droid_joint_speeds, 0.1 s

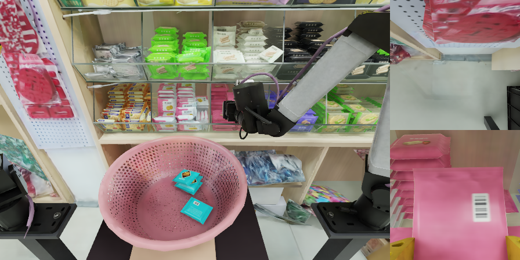R joints 53 103 39 44 51 16, 350 -154 113, 97 0 -22, 0 -100 1, 57. L joints 41 90 110 -88 17 37, 271 571 307, 47 1 -88, 1 -100 -1, 94. Camera -246 -7 415, 83 0 -56, 0 -100 -1

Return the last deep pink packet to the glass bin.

[-0.01, 0.00, -0.01, 0.02, 0.00, -0.02, 0.40, 0.00, 0.00, 0.00, 0.00, 0.00, 0.00, 0.00]
